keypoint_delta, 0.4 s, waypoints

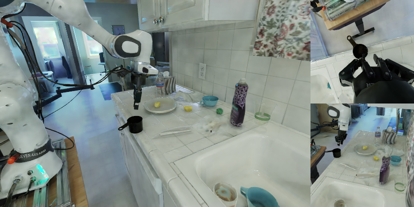R -115 304 702, -19 97 -13, -18 10 98, 38. Camera 630, -2 39 92, 100 6 0

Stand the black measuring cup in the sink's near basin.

R489558495501499493499501502
